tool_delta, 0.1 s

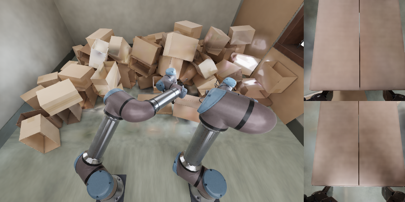R 446 849 665, -19 98 7, 35 0 94, 87. L 184 855 761, 19 98 -7, -35 0 -94, 88. Camera 1046, -2 75 66, 100 3 0

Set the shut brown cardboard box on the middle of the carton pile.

R526503507500501500499 L477498492500501500500
